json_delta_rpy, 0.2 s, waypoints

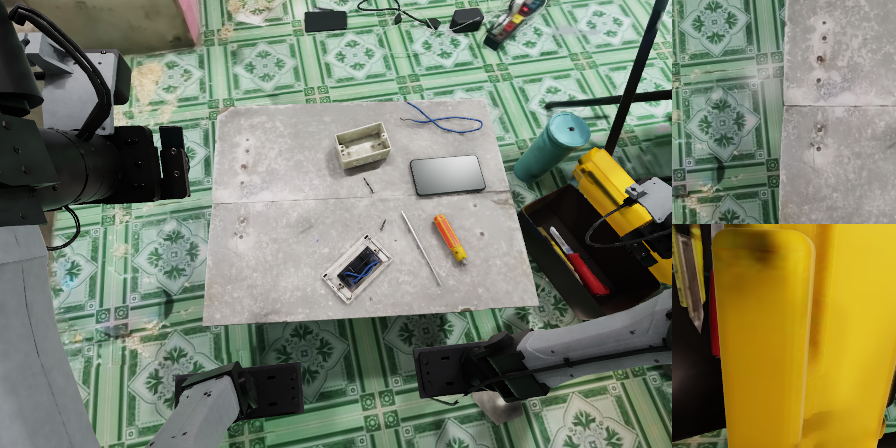R 201 -596 18, 11 -34 -93, 41 -84 36, 98. L 277 248 297, 46 0 -89, -2 -100 -1, 97. Camera 79 64 668, 29 -7 -95, -10 -99 4

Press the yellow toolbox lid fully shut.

{"right": {"position": {"x": -18.9, "y": 44.7, "z": -27.8}, "rotation": {"roll": 2.6, "pitch": 1.4, "yaw": -0.5}}, "left": {"position": {"x": -0.1, "y": -0.3, "z": 0.0}, "rotation": {"roll": -0.1, "pitch": 0.0, "yaw": 0.0}, "grip": 1.00}}
